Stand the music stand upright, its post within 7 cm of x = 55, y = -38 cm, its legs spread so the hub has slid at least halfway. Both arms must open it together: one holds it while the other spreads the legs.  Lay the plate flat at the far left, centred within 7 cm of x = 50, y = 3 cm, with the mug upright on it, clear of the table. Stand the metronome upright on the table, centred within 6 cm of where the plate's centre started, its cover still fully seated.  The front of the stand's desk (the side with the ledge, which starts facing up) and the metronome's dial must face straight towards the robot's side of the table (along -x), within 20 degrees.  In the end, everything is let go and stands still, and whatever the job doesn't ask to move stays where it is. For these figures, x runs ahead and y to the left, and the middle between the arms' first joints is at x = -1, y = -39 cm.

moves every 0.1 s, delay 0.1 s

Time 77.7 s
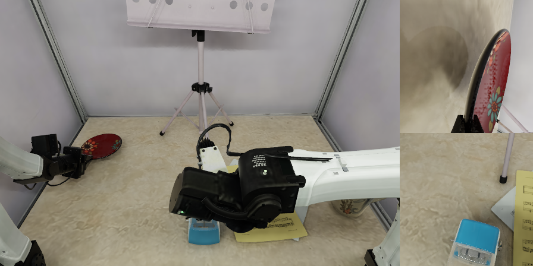C540 R502608331477566571596502529077 L396655401522557579512418556004

R504501502502500497500 L497510508504501500497
R502500501 L497507506504501500497
L498507505503501500497
L499508502
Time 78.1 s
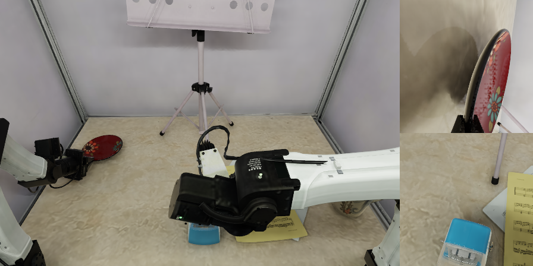C540 R503609331480566573596497529077 L396658403522556580512417554004

L500509501
L500511500
L500512500
L500510499
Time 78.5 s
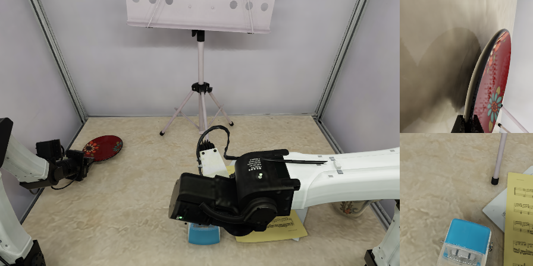C540 R503609331480566573596497529077 L395660404522555581512416553004

L501507499
L500503499
hold
L500502499
